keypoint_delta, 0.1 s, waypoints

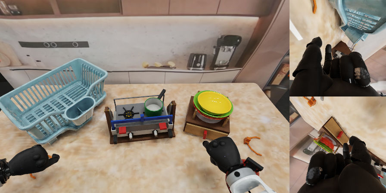R 245 577 267, -11 93 34, 2 35 -94, 20, tips -2 -137 182, -5 -162 183, -10 -140 106, 3 -137 95, 18 -130 87. L -373 601 253, 5 95 29, 78 -22 59, 22, tips -3 138 180, -2 170 177, -15 141 92, 4 140 85, 17 139 82. Camera 692, -1 71 70, 100 1 0

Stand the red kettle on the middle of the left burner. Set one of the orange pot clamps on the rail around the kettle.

R550491497507502500486501485t499501501i500500500 L447496514494508485497505467t501500500i500499500
